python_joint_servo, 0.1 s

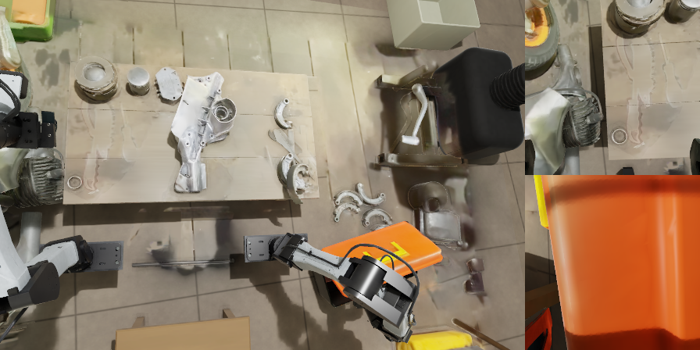R joints -129 110 63 -55 -31 -46, -106 -551 270, 52 -19 -84, -86 -12 -50, 75. L joints 12 78 99 -85 5 12, 275 321 563, 46 0 -89, -3 -100 -2, 97. Camera 28 21 1278, 19 -25 -95, -4 -97 24
right.servo_j([-2.250, 1.926, 1.102, -0.955, -0.547, -0.801])
right.gripper.move(0.075)
left.servo_j([0.206, 1.353, 1.733, -1.479, 0.093, 0.216])
left.gripper.move(0.097)

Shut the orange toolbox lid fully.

right.servo_j([-2.378, 2.333, 1.484, -1.209, -0.721, -1.079])
right.gripper.move(0.094)
